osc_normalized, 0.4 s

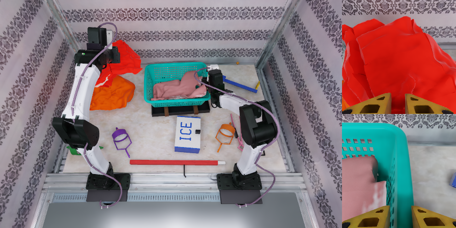R 508 -188 146, 87 6 -50, 5 -100 -3, 16. L 491 270 346, 78 3 -62, 2 -100 -2, 10. Camera -164 -4 945, 50 2 -87, 0 -100 -2

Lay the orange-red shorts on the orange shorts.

[0.000, 0.000, 0.000, 0.000, 0.000, 0.000, 0.99, 0.026, 0.353, -0.008, -0.012, 0.073, 0.016, 1.00]
